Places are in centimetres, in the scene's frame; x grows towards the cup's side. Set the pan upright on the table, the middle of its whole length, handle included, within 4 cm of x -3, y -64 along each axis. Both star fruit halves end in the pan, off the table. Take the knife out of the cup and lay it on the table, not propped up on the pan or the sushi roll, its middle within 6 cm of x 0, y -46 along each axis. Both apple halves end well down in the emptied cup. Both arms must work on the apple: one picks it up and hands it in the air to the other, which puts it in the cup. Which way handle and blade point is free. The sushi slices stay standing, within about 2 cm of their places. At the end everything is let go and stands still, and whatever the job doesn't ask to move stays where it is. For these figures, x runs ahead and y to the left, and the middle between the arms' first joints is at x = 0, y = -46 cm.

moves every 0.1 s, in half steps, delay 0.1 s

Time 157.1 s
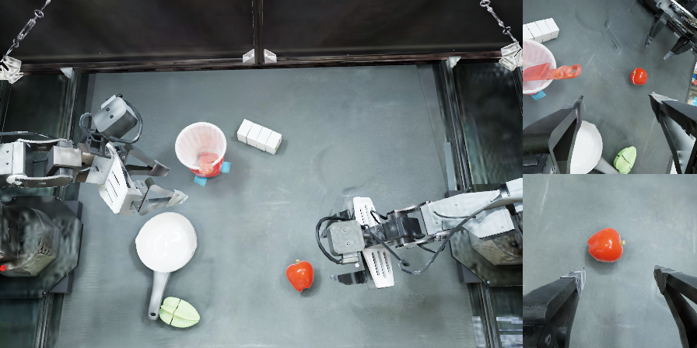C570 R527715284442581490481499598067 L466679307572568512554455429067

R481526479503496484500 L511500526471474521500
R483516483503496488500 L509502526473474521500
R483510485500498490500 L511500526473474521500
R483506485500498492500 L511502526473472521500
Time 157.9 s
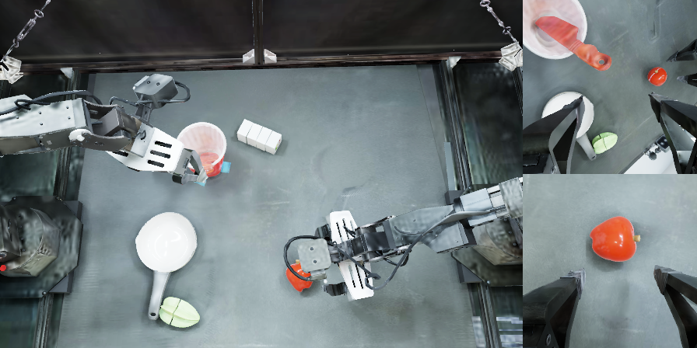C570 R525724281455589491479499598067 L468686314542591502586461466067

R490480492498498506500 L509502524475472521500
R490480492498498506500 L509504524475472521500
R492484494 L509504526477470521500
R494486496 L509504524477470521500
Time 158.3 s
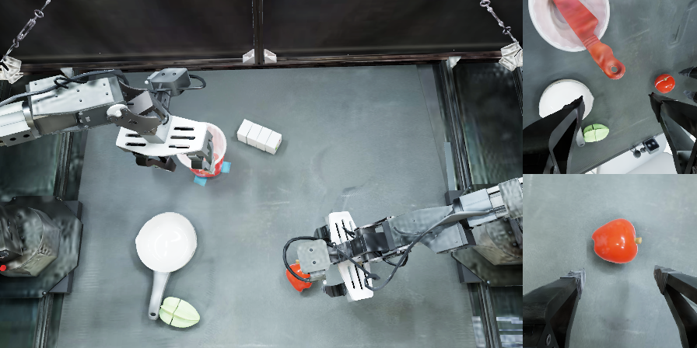C570 R524724281455589491479500598067 L470690317529596495594471484067

R496488496 L509502524479470523500
R498494500 L509500524479470521500
R498496500 L505492516487480513500
L503490516489480512500
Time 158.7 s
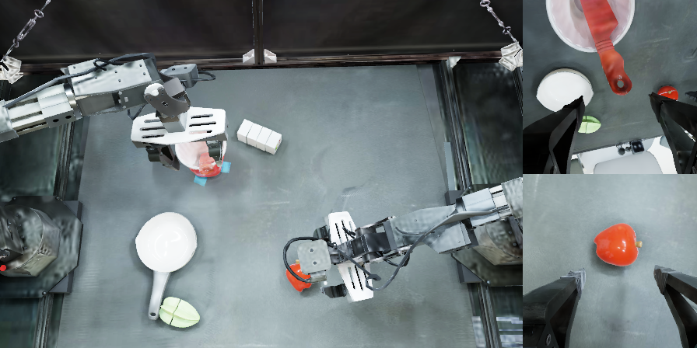C570 R524722280453588490478500598067 L471694320513598485599487504067

L505490514490480510500
L505492516489480512500
L503488514494484508500
L503486514494486508500
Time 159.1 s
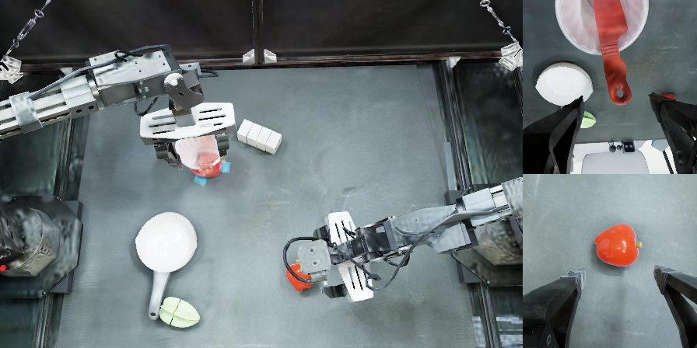C570 R524722280453588490478500598067 L472696322506598480599497514067

L503488514494484508500
L503490516492482510500
L503484514496486504500
L502480510500492500500
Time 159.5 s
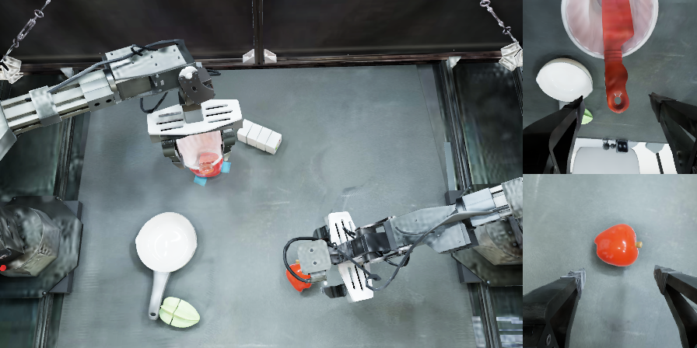C570 R524722280453588490478500598067 L473698323500597475597505522067

L500478508502494496500
L500478506502496496500
L500478506502496496500
L500478506502496496500
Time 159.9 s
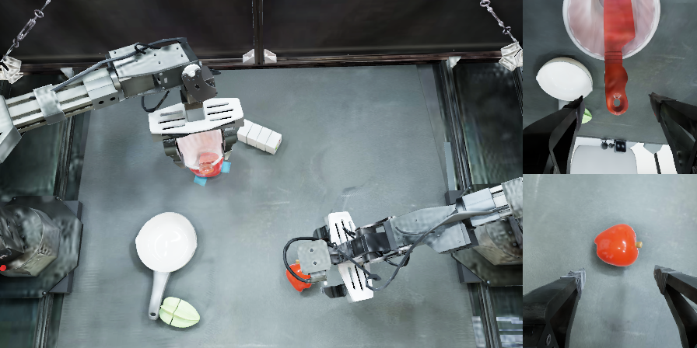C570 R524722280453588490478500598067 L473698324500597475597506522067

L500480506502496496500
L500484504
L500488502
L500492500
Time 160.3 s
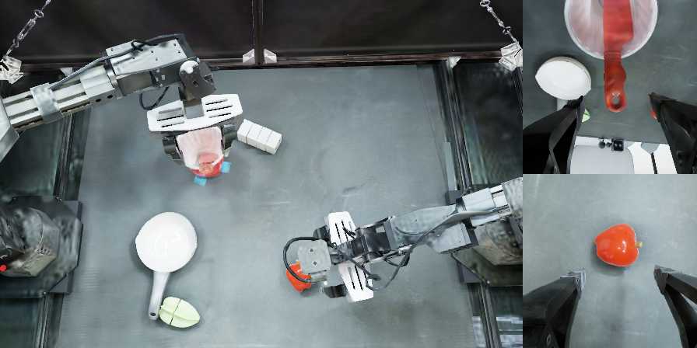C570 R524722280453588490478500598067 L473696324501597476597504524067

L500496500
hold
hold
hold
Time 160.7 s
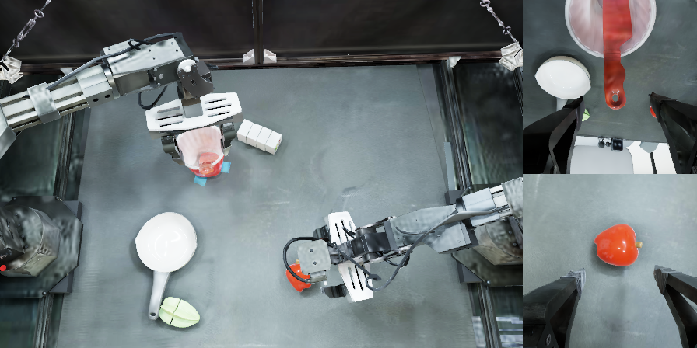C570 R524722280453588490478500598067 L473695324502597476597504524067

hold
R498502502502488498500 L498508498500500500477
R496502504502476496500 L500516498498502500477
R494502508500470494500 L498528494498502500487
R494506510498466494500 L498538492
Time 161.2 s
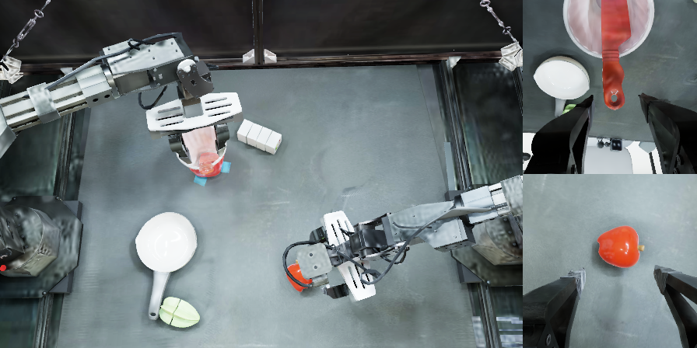C570 R523721280456588485464498593067 L473696324503597476597503524045

R494506510496464494500 L496542492
R494506508496464496500 L496540490498504504500
R494506508496464496500 L497540488498506506500
R494506508494464496500 L497538488496506506500
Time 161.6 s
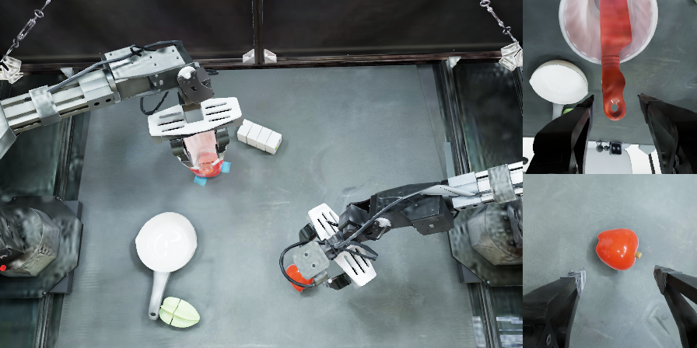C570 R522722282462589474441498580067 L473700324504597477597502524044

R492506508494462498500 L498538490496504506500
R492506506492462500500 L497538488498504506500
R488522495494472500500 L497534488498504504500
R487534487494486498500 L497530488498504504500
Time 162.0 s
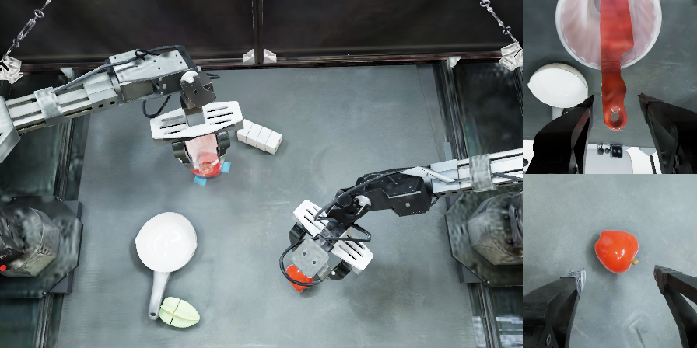C570 R520722283469588465424499565067 L473703324503597476597503524044

R489540483496492498500 L499526488498506504500
R493528486496496498500 L497524488498504506500
R495522484 L497524486496504506500
R495522482 L497524488498504506500
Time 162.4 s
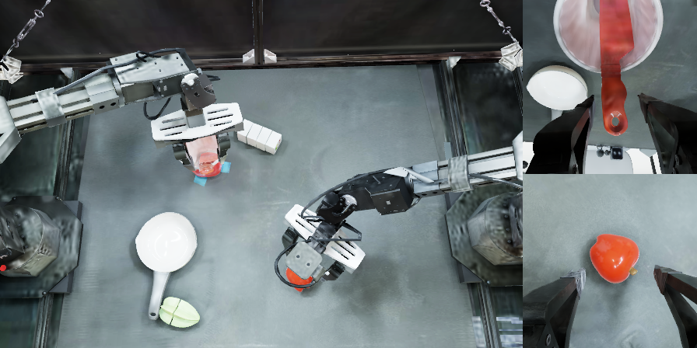C570 R518728282470587462421501562067 L473704324503597476597503524044

R497522482 L497524486498506504500
R497520484 L497524488498504504500
R499516486 L497522486498504504500
R499516484 L497522486496504504500
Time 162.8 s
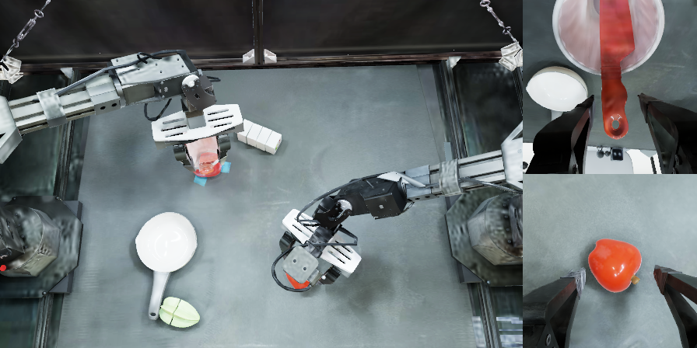C570 R517731280470587462421501562067 L473705324503597476597503524044

R499516484 L497522486496504506500
R499518484 L497522488498504506500
R501512488 L497522488498504504500
R503506488 L499520488498504504500
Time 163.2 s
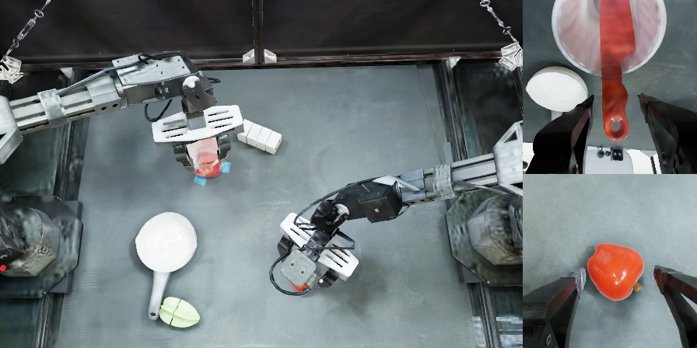C570 R516733279470587462421501562067 L473706324503597476597503524044

R502504490 L497518486498506506500
R502504490 L497518488498506506500
R504504490 L499518488498504504500
R502504490 L498514490
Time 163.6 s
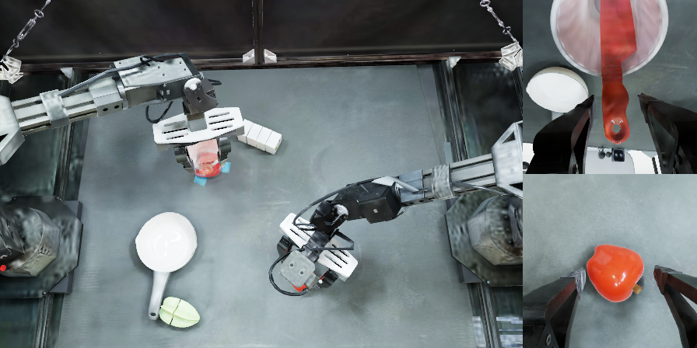C570 R516733279470587461421501562067 L473707323502597476597504523044

R504502492 L498510494
R502502496 L498506496
hold
hold
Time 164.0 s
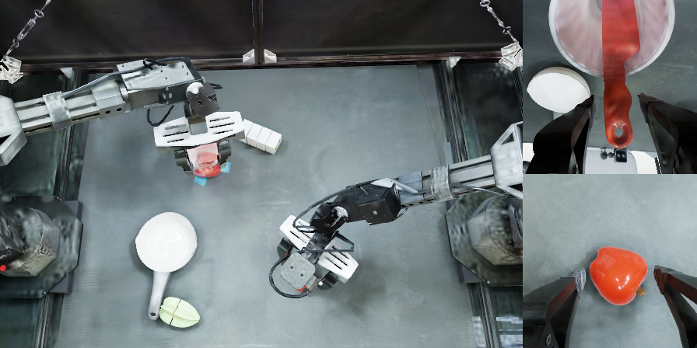C570 R516733278471587461421501561067 L473708322501597475597505522044

R500500500500500500460 L500500500500500500460
R500500500500500500460 L500498500500500500460
R500500500500500500460 L500500500500500500471
R500500500500500500460 L500498500500500500474
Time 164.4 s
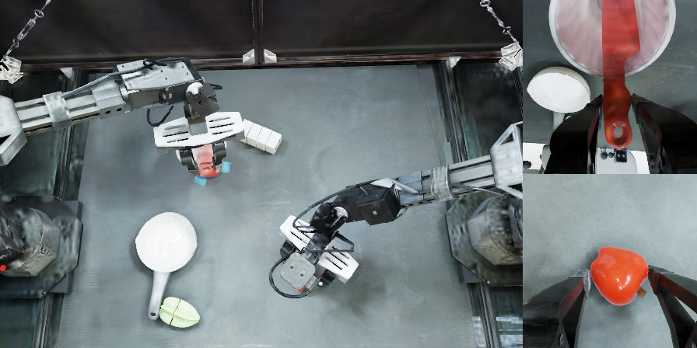C570 R516733278471587461421502561054 L473708322501597475597505522027

R500500500500500500460 L500500500500500500474
L500500500500500500474
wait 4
R500468500 L502468496502502500490
R500438502500502502490 L504436490
R499416516499512514490 L509402484508502500490
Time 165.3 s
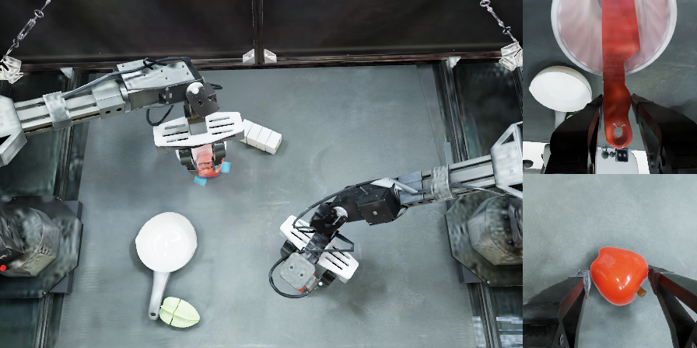C570 R517732278472588461421503562054 L473706322499597475597506521027

R499412532499524524490 L511380480512502499490
R504436542497532526490 L513392467524506497490
R508456548495536526490 L516410455534508499490
R506476538495526518490 L514436463530506499490
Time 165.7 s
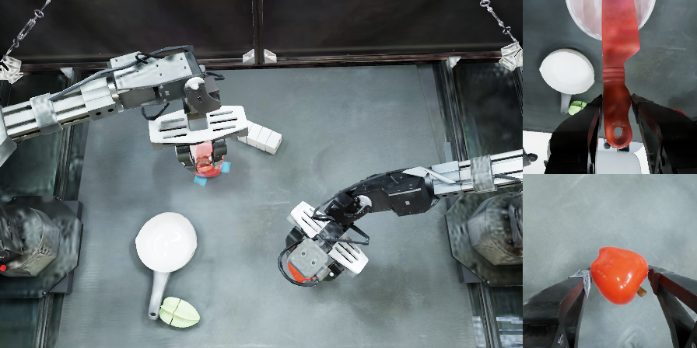C570 R516718282454582464431493572054 L475690316496599486598507519027

R508476538495526520490 L518456459532508497490
R510476542493530522490 L520466457538506498490
R508472546491536526490 L528482445542508500490
R510474546491536524490 L537496434542512500490
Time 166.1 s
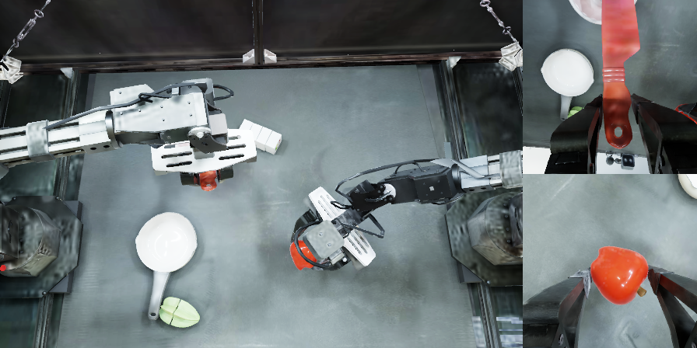C570 R517714288439573470444487582054 L478686307494600507599505515027

R508482536491528516490 L532504453532508499490
R509484534491526514490 L534516459528506499490
R509486532491524514490 L538526464528504499490
R511484534491526516490 L544534456530506501490
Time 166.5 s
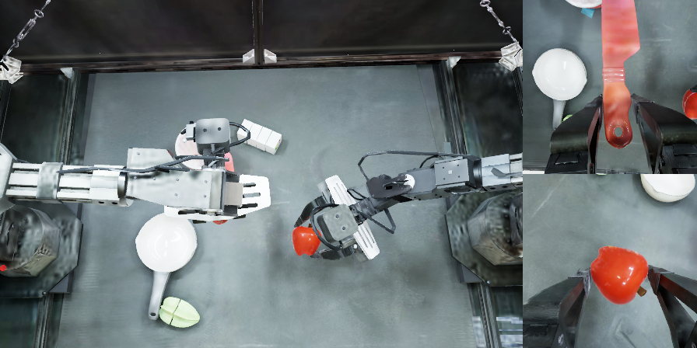C570 R517710292427564476457484589054 L483690298492596526599505511027

R509490526491520512490 L534522463522506499490
R509490526491520512490 L532522465522504499490
R511490530491522514490 L538528466524502497490
R511486532489524516490 L542538456528504497490
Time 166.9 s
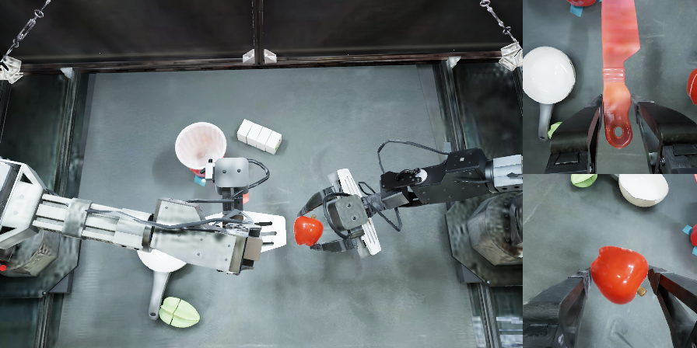C570 R518707296419557483468482593054 L489697291492592539600505509027

R509492524490518510490 L532524463520506497490
R509490524489518512490 L525530473518504497490
R509488526491518516490 L525544481518502495490
R511484530489522518490 L527558479520502495490
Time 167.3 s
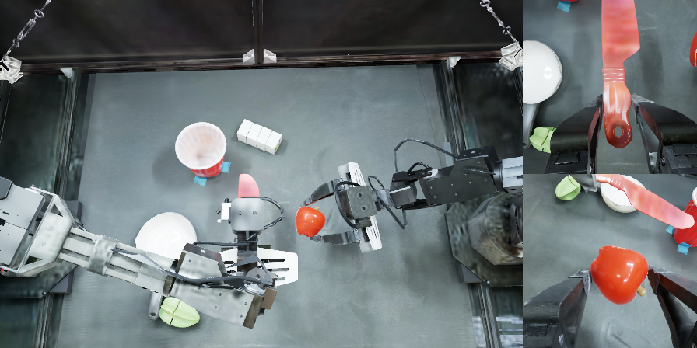C570 R518705300413549489478484596054 L493706285493586550600504506027

R509490524489518512490 L521540481514504497490
R509490524489516514490 L515544487510504496490
R509488526491518516490 L514554495510502496490
R509486530491520520490 L514568497512502499490
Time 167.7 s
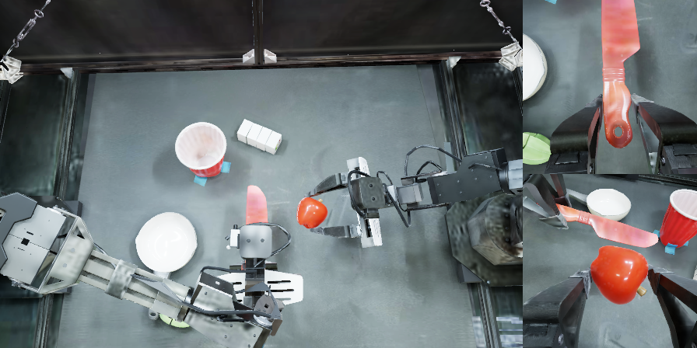C570 R519702303409540495489487599054 L496716281495583556600503504027

R509490524493516514490 L508548496510502498490
R509490524491516516490 L506550496510502498490
R511488528491518518490 L508558496510502498490
R511488528491518518490 L508560496510502498490
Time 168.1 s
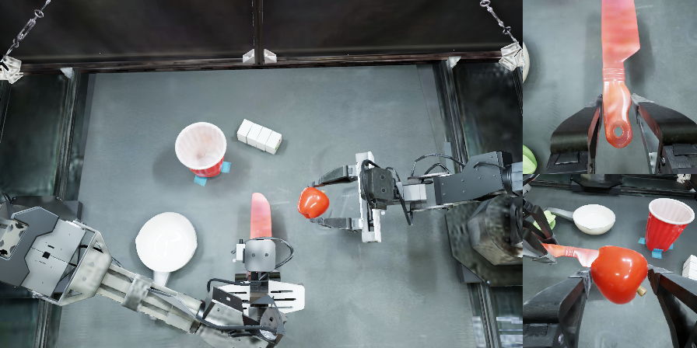C570 R519698307405530503500491600054 L497727280496579561600503503027

R511490528491516518490 L506552498506500498490
R511494528491516518490 L504544500
R511494528493516516490 L502534504
R511496526493516514490 L502524506
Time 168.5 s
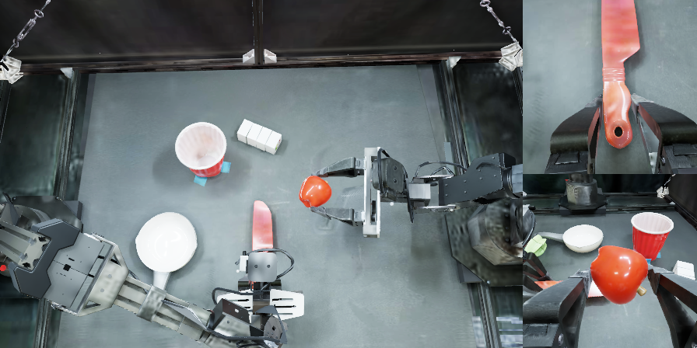C570 R520695311402520509509497600054 L497736279496578562600504502027

R509502518496510508490 L502510506
R508508510498506502490 L504500506
R508510506 L502496504502500498518
R508512504 L502496504502500498518
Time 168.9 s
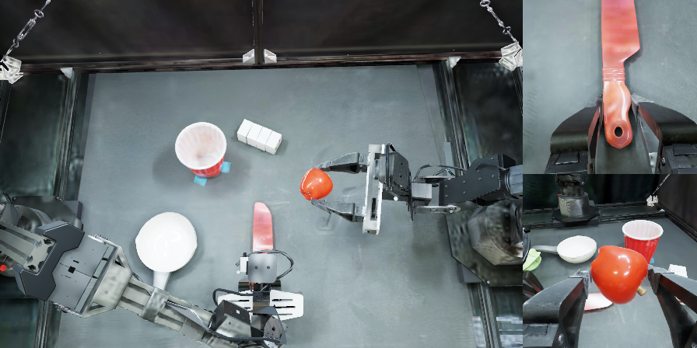C570 R520694313402515514514500599054 L497739279496578562600503502028

R508512504 L502496504502500498515
R508512504 L500496504
R504508504 L500496504
R502506504 L500496504
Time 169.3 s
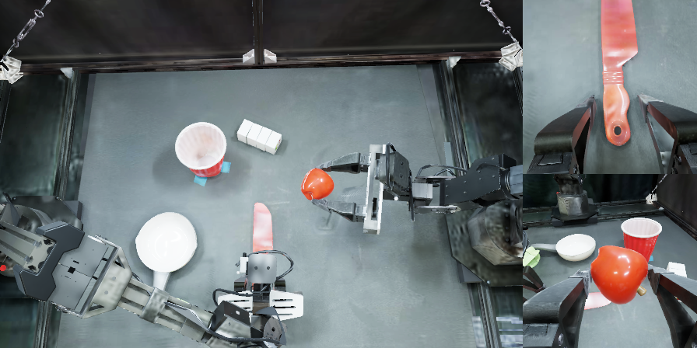C570 R521695313402516514514500599054 L497739280497578563600503502044

R502504502 L500496502
hold
hold
L500468498
L502438494
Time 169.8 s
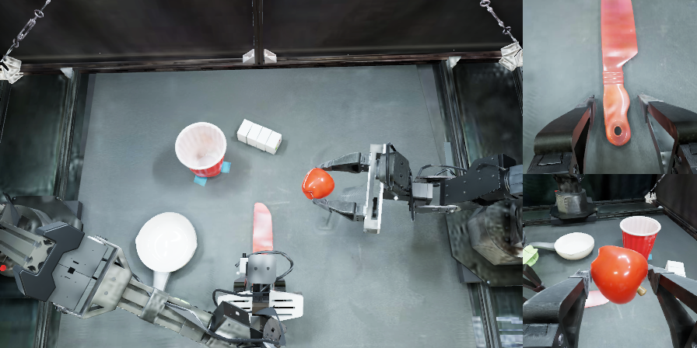C570 R521695314402516514514499599054 L497738280496577563600503502044

L504434494
L510422500488502491523
L514414509481504487523
L513410515477506485512
